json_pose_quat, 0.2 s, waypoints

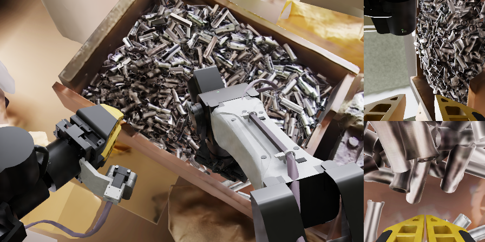R 319 -63 -12, -1 -19 -98, -27 -95 18, 0. L 292 130 149, 84 -41 -34, -31 15 -94, 27. Camera 108 -28 702, 36 10 -93, 27 -96 0
{"right": {"position": [0.319, -0.063, -0.012], "rotation": [0.094, 0.987, -0.134, 0.009], "gripper": 0.000}, "left": {"position": [0.292, 0.130, 0.149], "rotation": [0.304, -0.433, 0.696, -0.486], "gripper": 0.027}}

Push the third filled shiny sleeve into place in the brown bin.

{"right": {"position": [0.328, -0.062, 0.014], "rotation": [0.093, 0.986, -0.135, 0.024]}, "left": {"rotation": [0.304, -0.432, 0.696, -0.486]}}
